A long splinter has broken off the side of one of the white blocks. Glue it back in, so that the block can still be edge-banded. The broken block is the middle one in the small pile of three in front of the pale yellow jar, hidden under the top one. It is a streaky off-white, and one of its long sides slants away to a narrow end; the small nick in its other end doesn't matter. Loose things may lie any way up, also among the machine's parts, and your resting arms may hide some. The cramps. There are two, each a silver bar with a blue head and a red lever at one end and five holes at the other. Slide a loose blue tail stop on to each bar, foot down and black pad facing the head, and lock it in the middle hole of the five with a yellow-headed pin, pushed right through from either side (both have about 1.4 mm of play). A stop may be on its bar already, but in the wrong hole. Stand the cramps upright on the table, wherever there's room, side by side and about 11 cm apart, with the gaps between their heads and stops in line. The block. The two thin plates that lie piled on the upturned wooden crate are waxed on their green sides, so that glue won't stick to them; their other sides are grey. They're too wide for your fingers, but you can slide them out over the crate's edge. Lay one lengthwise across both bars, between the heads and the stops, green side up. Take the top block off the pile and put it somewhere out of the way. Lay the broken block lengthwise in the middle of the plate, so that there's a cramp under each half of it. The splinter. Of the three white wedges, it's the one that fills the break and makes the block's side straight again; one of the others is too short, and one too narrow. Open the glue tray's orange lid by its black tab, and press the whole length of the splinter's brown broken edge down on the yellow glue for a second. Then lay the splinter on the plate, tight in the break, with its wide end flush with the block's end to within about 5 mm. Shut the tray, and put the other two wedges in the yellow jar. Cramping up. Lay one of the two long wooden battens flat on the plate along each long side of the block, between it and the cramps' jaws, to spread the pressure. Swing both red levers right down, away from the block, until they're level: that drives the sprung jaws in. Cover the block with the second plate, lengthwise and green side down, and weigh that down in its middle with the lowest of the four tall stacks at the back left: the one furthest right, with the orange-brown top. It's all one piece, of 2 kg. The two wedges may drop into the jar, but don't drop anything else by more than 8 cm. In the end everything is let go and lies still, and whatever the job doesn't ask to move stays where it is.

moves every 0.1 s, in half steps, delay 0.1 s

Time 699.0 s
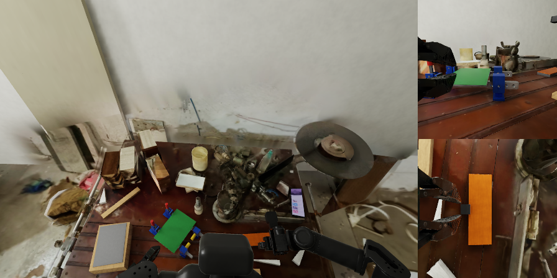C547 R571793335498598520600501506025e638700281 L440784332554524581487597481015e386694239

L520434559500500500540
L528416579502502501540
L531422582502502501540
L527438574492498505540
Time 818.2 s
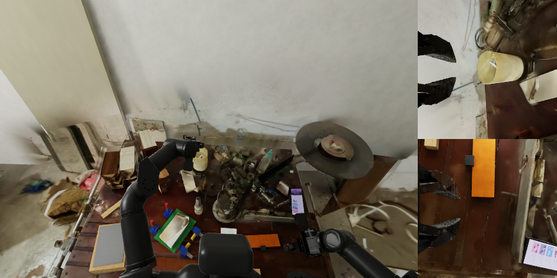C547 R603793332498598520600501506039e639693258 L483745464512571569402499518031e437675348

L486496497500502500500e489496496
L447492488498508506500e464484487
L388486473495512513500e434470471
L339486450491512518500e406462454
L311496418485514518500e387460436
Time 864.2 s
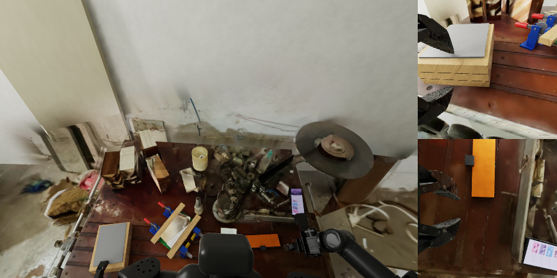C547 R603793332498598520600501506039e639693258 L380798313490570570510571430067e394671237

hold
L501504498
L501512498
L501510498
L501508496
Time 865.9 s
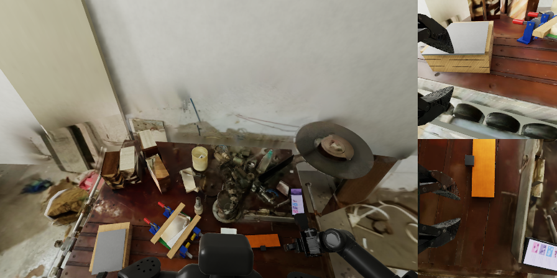C547 R603793332498598520600501506039e639693258 L382798301490570571510572431067e396669235

L499502491
L500494496
L500488496
L498484499
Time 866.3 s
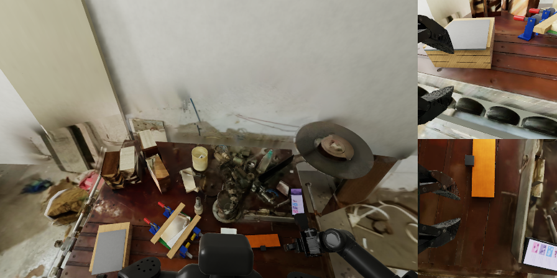C547 R603793332498598520600501506039e639693258 L382799299490571570510571430066e397668235

L500482500
L500488500
L501496498
hold
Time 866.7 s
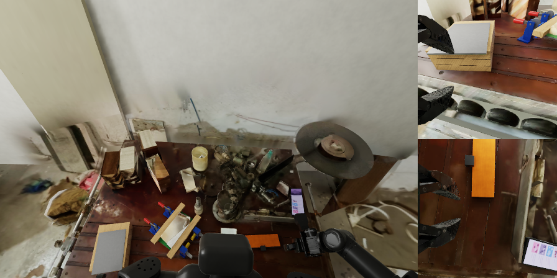C547 R603793332498598520600501506039e639693258 L382796299490571570510571430066e398666235

hold
L499500508
L499500515
L499498519
L502500518
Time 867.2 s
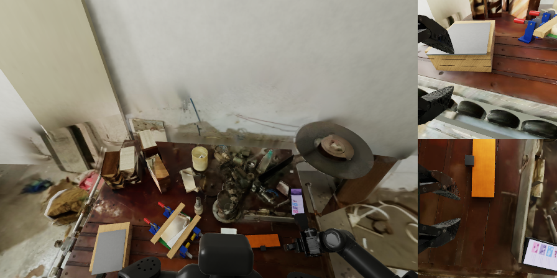C547 R603793332498598520600501506039e639693258 L381796300490571570511570430066e398666235

L501500515
L501500515
L499500515
L501500515
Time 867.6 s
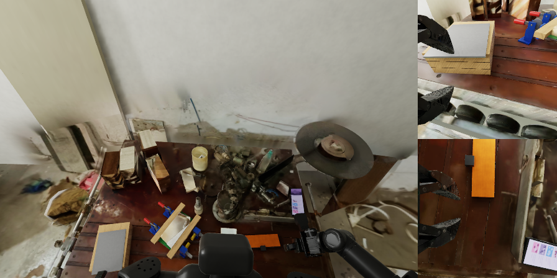C547 R603793332498598520600501506039e639693258 L381796302490571570510570430066e397667235

L500500511502500501500
L502498507
hold
hold
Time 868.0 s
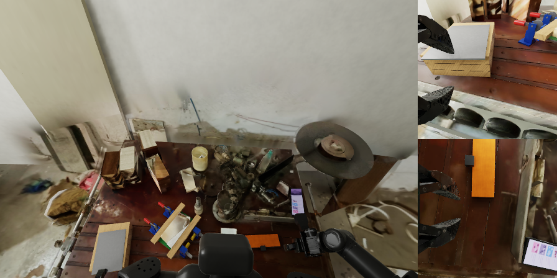C547 R603793332498598520600501506039e639693258 L381796304489571570510571430066e397667236

hold
L500504500
L500508500
L500510500
L498510499
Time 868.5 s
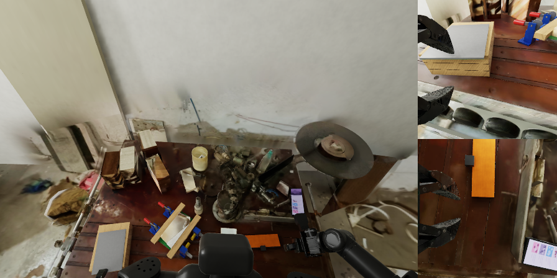C547 R603793332498598520600501506039e639693258 L382797304489570570510571430066e396668236

L498510499
L500500500
L500500500
L500498500
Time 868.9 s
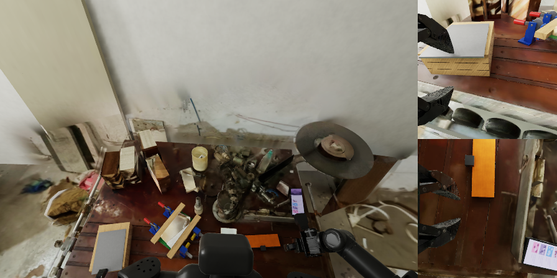C547 R603793332498598520600501506039e639693258 L381798305489570571510571431067e396669236

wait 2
L501504498
L501506498
L501510498
L501512498
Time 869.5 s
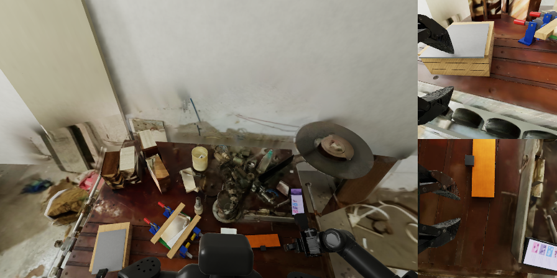C547 R603793332498598520600501506039e639693258 L381798305489570571510572431067e396669236

L501512498
L501510496
L502508484
L504508472
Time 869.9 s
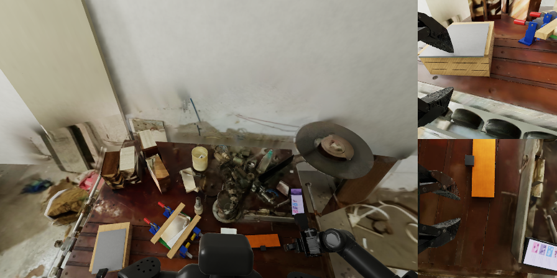C547 R603793332498598520600501506039e639693258 L381798305489569571510572431069e395670235

L505508463498500499507
L503510463
L500510466
L499508474
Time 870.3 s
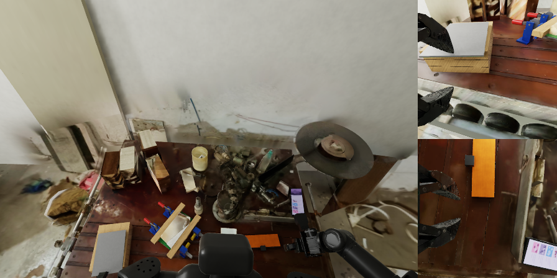C547 R603793332498598520600501506039e639693258 L382798301490568572509573432068e396670235

L498506482
L497504490
L499498491
L498492493
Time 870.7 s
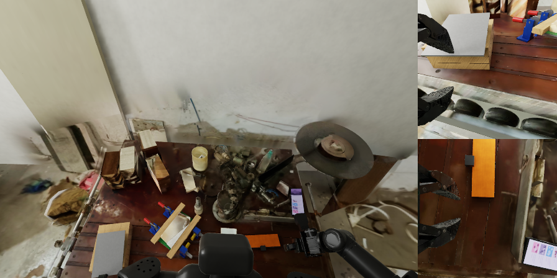C547 R603793332498598520600501506039e639693258 L382799299490569571510572431067e396669235

L498486495
L499486497
L499490497
L498496499
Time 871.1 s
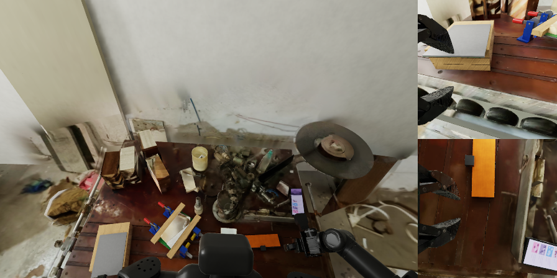C547 R603793332498598520600501506039e639693258 L382797299490570571510572431066e397667235

hold
hold
L493494506515500501500
L489488513531502503500
L489492513535502505500
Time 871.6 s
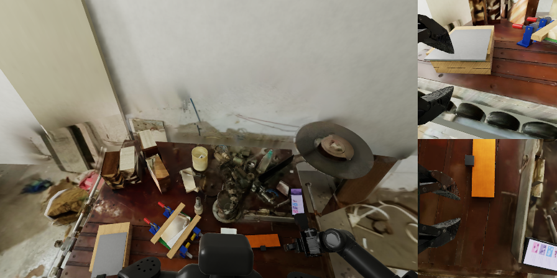C547 R603793332498598520600501506039e639693258 L381795300489564576509577437066e397669234

L488494515535500505500
L490492515537500505500
L490492515537502503500
L488494515535502503500
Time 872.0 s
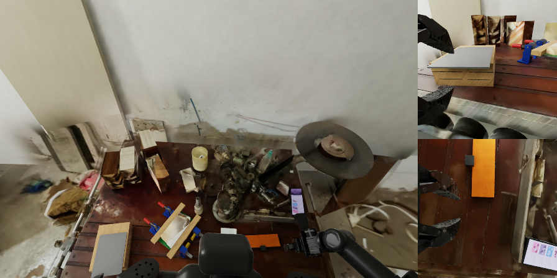C547 R603793332498598520600501506039e639693258 L379792303488541590505591459066e396680229

L487494517535502505500
L494498511520500503490
L498504506
L500502500500500500460
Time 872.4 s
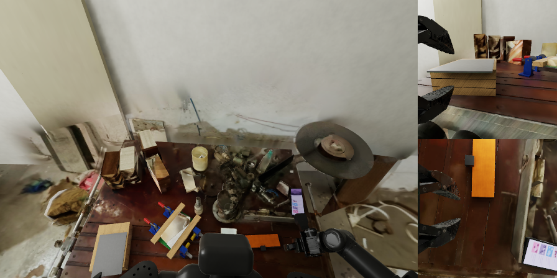C547 R603793332498598520600501506039e639693258 L377790305488524596503597476062e396691227

L500502500500500500460
L500502500500500500460
L500502500500500500466
L500500500500500500477
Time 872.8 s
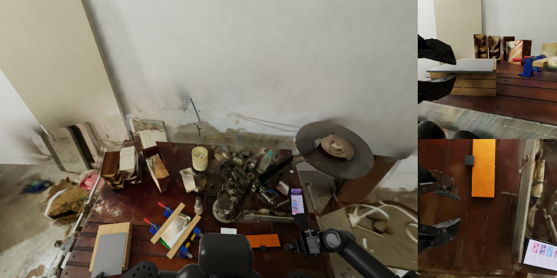C547 R603793332498598520600501506039e639693258 L377791306488524596503597477016e396691227

L500500500500500500490
L500502500500500500492
L500502500500500500492
L500500500500500500492
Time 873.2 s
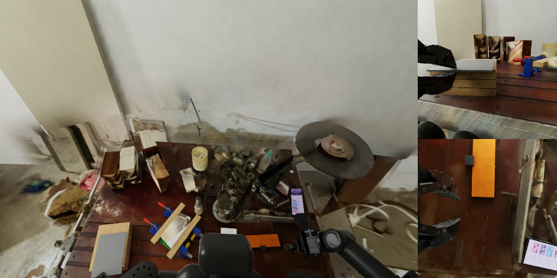C547 R603793332498598520600501506039e639693258 L377790306488523597503597477008e396691227

hold
hold
L499474502
L500446506
L498418506
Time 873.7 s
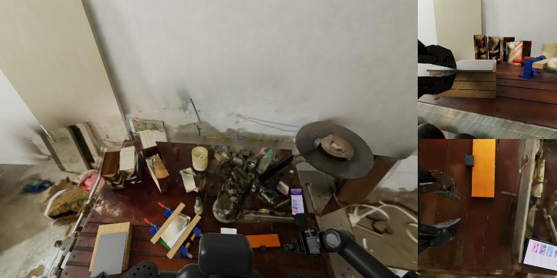C547 R603793332498598520600501506039e639693258 L377788306488523596503597477007e396688227

L499406504500500500494
L497442501
L497476501
L499494502
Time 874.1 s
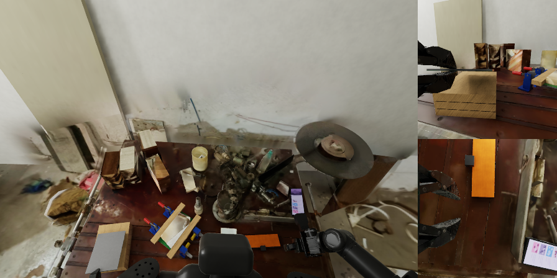C547 R603793332498598520600501506039e639693258 L377775306488524596503597476004e400676227

L499494502
L499494502
L499494502
L499496502
hold
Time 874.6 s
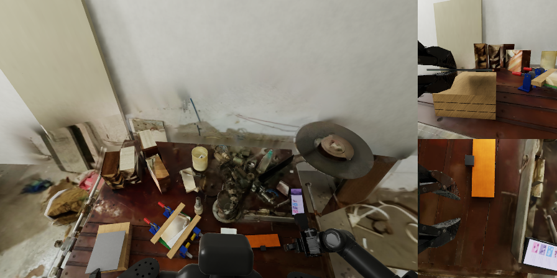C547 R603793332498598520600501506039e639693258 L377775307488524596503597476004e399676227

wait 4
L565490561506524496496e480506518
L693466652516566485496e445520554
L661468623514554486496e454518547
L636464581513542488496e466516540
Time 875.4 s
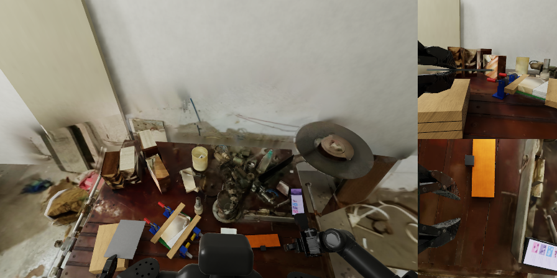C547 R603793332498598520600501506039e639693258 L397771323514518597503598482004e395678232

L570486535506524496496e481508521
L537490520503512497496
hold
hold
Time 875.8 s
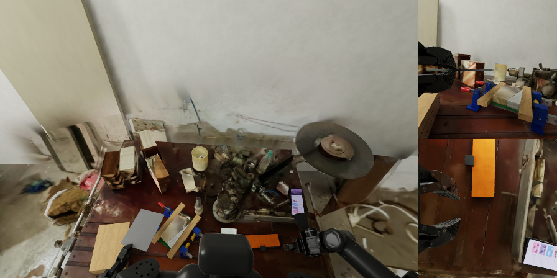C547 R603793332498598520600501506039e639693258 L410768330528513595504599485004e390679237

hold
L538510523495514507496e483500528
L629528566489542517496e450504586
L711528586488560519496e431520632
L695510561495550509496e446526614
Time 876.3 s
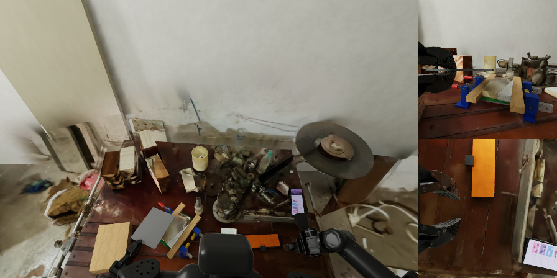C547 R603793332498598520600501506039e639693258 L425772339542522588491598480004e386680245

L599498520497524501496e477516555
L523502502
hold
hold
